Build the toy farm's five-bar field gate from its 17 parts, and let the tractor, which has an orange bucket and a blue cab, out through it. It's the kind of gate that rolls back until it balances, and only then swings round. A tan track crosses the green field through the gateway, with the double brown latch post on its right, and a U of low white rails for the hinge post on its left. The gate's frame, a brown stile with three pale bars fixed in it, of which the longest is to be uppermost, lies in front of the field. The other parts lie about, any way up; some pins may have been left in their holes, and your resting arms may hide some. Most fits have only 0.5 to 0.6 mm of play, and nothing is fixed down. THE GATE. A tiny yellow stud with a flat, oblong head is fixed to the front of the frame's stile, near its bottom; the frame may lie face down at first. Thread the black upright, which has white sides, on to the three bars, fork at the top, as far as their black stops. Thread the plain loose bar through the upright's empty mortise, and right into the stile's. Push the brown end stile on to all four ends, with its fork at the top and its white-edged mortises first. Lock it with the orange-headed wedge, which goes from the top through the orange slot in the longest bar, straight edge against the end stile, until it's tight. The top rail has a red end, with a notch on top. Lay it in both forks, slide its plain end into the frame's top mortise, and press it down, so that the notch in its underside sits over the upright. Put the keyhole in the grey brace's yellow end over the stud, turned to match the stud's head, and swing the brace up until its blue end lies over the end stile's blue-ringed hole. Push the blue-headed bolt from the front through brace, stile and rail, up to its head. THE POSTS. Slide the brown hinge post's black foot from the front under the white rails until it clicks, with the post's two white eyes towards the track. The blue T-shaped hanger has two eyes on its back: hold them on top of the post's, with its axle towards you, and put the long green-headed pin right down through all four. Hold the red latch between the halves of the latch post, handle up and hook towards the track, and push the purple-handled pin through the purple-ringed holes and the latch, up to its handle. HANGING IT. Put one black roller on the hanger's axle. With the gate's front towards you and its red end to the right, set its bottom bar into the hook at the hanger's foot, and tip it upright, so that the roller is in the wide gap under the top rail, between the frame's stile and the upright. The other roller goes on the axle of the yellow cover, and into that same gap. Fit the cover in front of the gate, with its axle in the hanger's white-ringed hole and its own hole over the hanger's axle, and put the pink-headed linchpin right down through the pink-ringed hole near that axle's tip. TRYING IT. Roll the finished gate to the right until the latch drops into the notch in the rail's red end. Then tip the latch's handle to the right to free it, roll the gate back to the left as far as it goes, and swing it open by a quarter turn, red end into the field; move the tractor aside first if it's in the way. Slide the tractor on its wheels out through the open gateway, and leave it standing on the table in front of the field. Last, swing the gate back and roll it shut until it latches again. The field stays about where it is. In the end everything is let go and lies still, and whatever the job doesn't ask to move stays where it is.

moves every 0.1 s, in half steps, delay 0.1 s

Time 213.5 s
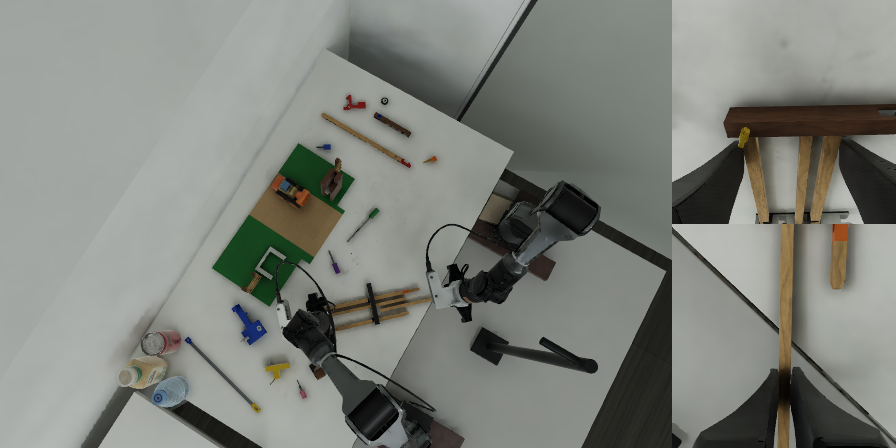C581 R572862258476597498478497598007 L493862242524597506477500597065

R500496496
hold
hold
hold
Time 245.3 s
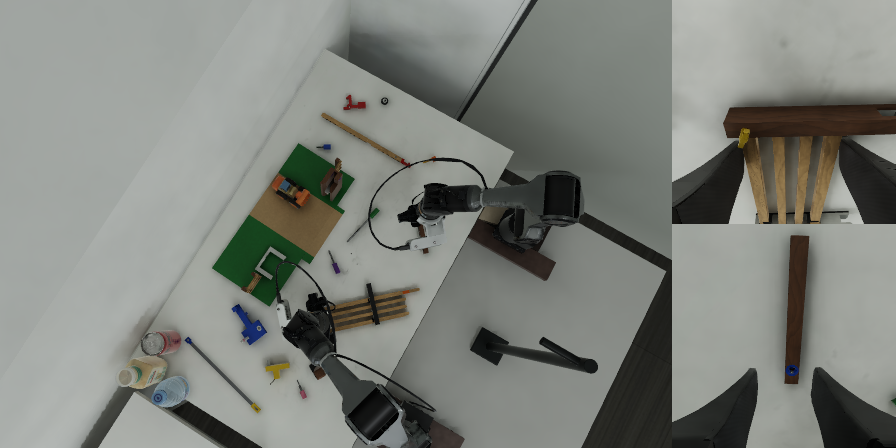C581 R556853310500600502402501480036 L493862242524597506477499597065

R489502493496504505500
R489502493496504505500
R489502493496504505500
R490502494496504505500
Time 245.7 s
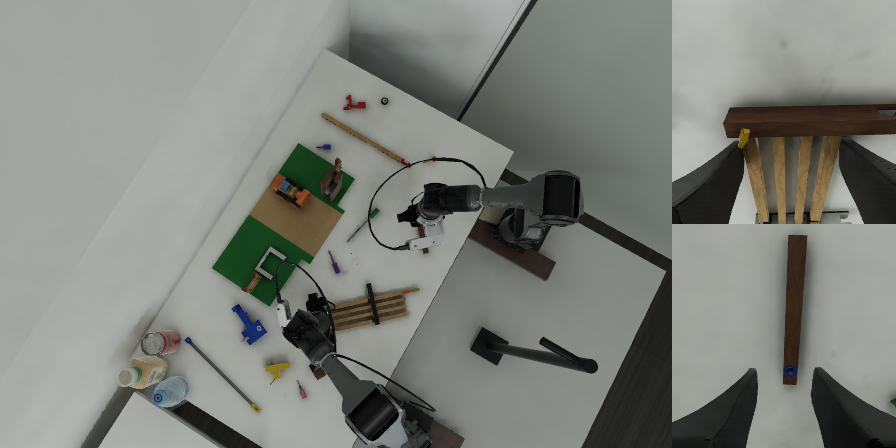C581 R555853310500600501402500480036 L493862242524597506477499597065

R494502497
R496500498
hold
hold
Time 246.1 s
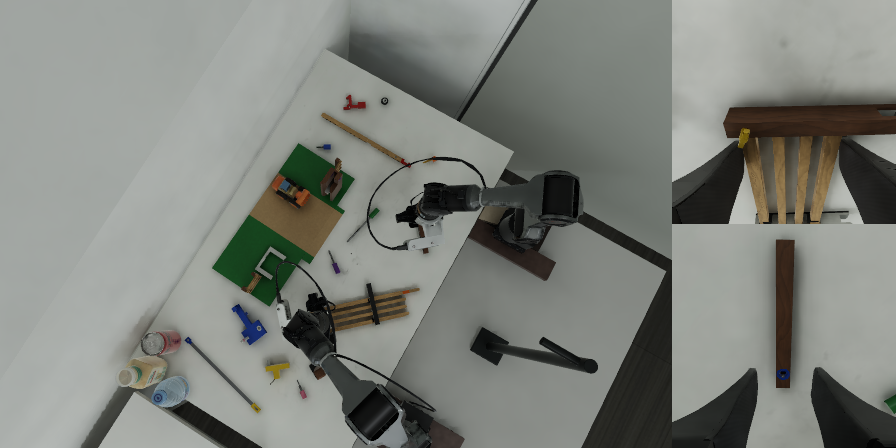C581 R554853309498600500402498481036 L493862242524597506477499597065

hold
R499514503
R501526506
R501522506
R499522505
R499520503
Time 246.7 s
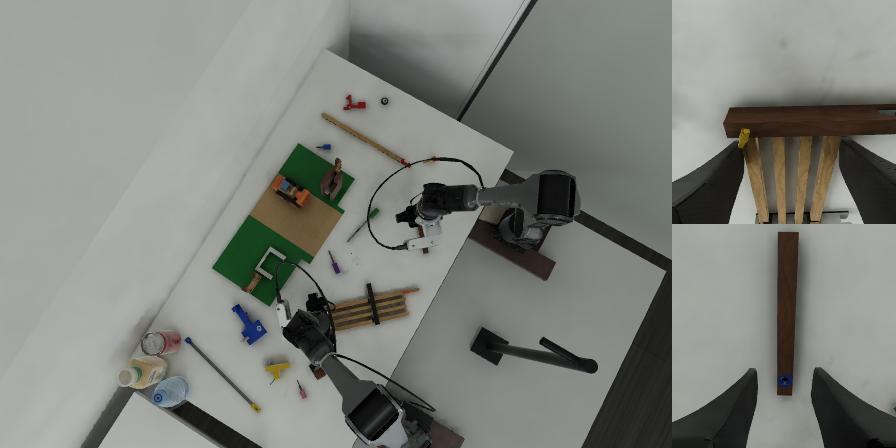C581 R555857310498600500402498481036 L493862242524597506477499597065

R499522503
R499518503
R498516501
R500516500
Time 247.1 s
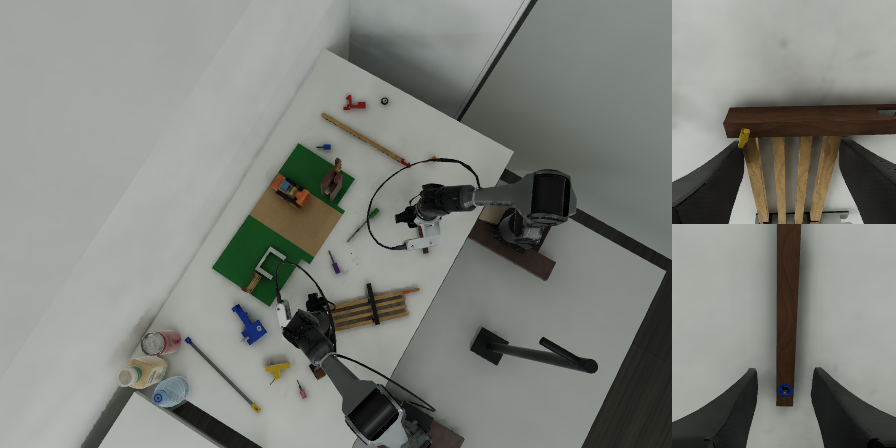C581 R555860310498600500402498481036 L493862242524597506477499597065

R500516500
R499516498499500498500
R499510498
R499504498
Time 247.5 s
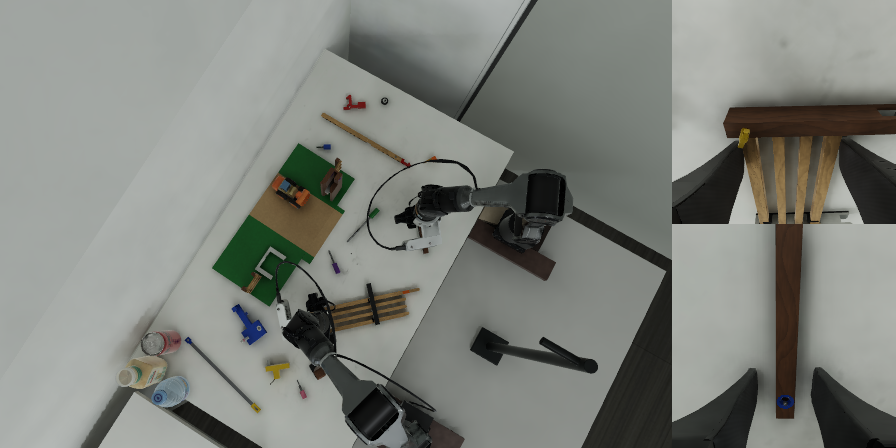C581 R555863310499600499402499481036 L493862242524597506477499597065

hold
hold
R498498501501498502464
R498498501501498502464
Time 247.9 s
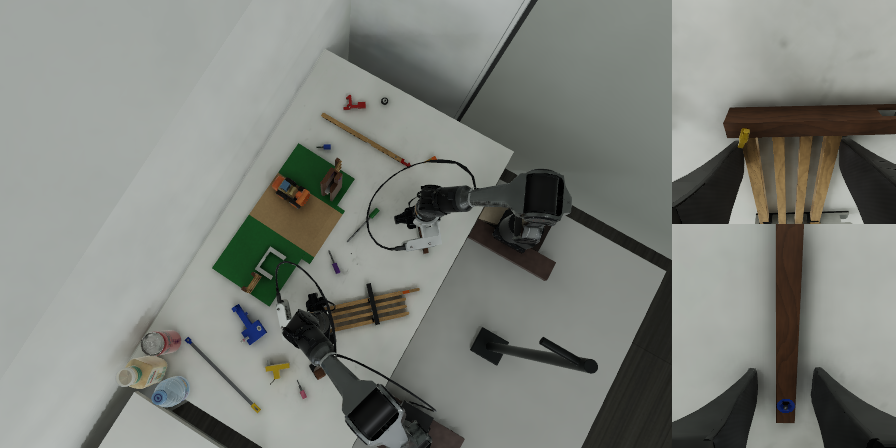C581 R555863310499600499402499481029 L493862242524597506477499597065

R500498500500500500480
R500498500500500500490
R500498500500500500490
R500498500500500500490
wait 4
R502482496
R504466491501500497490
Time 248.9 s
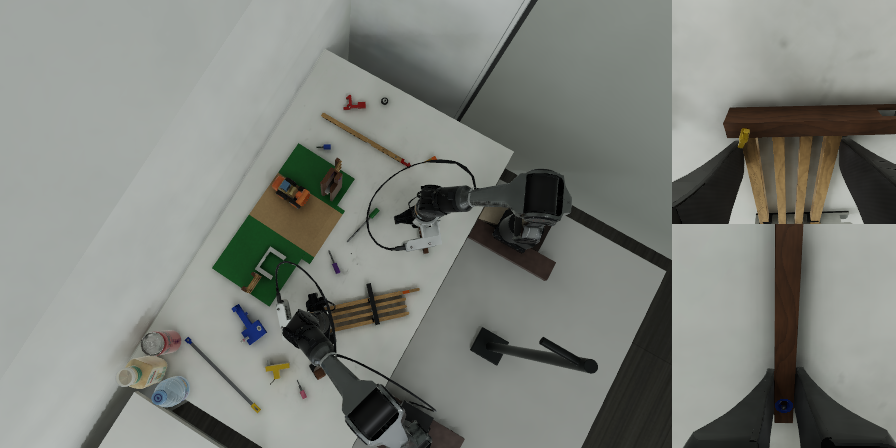C581 R555863310499600499402499481011 L493862242524597506477499597065

R501464462
R496470435501498497490
R495482433
R498488429
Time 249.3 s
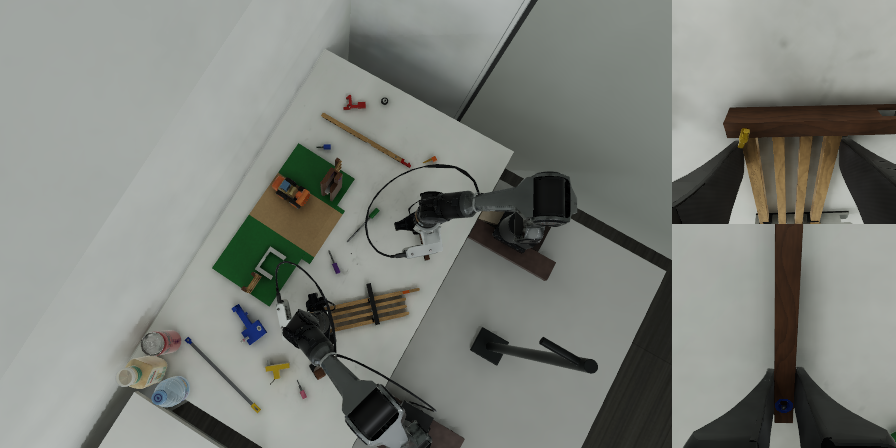C581 R554859305499600499402499481011 L493862242524597506477499597065

R502490425
R504492416503500501490
R503494442
R503496442
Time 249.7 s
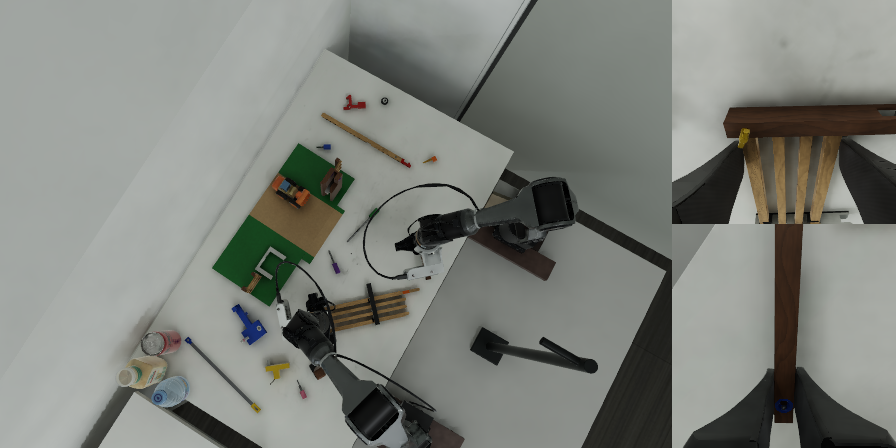C581 R555857291500600499402500479011 L493862242525597506477499597065

R505498434501498502490
R507500426
R511506431
R510510443501500502490
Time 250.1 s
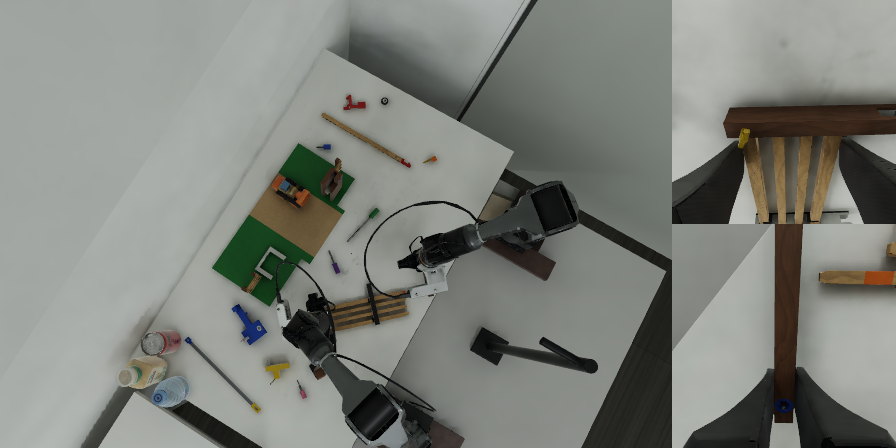C581 R556857280499600500402499478011 L493862242525597506477499597065

R507510452
R502510460
R499508470
R491512480
